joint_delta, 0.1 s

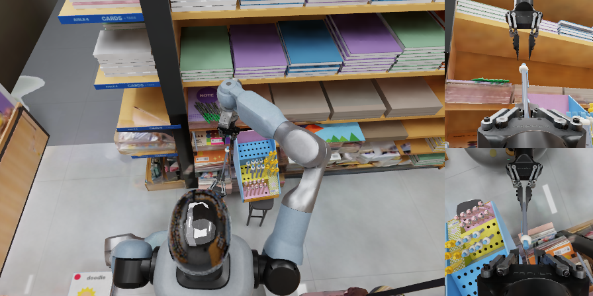R joints -111 -77 83 69 40 35 -79, 534 -54 306, -3 1 -100, 25 97 0, 25. L joints 39 -62 47 -106 -9 -16 -63, 461 -36 193, 93 -24 28, -25 -97 0, 9. Camera -141 -49 1286, 55 2 -83, 4 -100 0

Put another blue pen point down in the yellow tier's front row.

R499500499502496499505501 L500500500500500500500491
